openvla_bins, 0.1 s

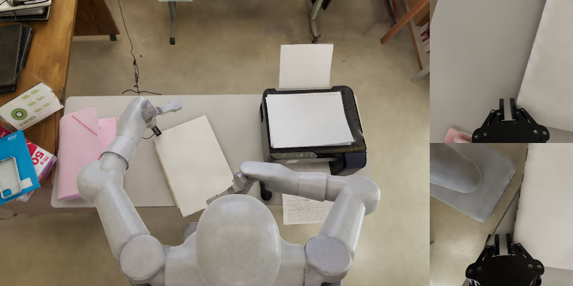R 81 235 1302, -13 48 87, -54 -77 34, 13. L -260 -55 1397, 0 22 98, 60 78 -18, 11. Camera 1328, -1 -34 -94

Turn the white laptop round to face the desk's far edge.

135 119 131 130 130 118 54 122 139 124 129 129 117 54
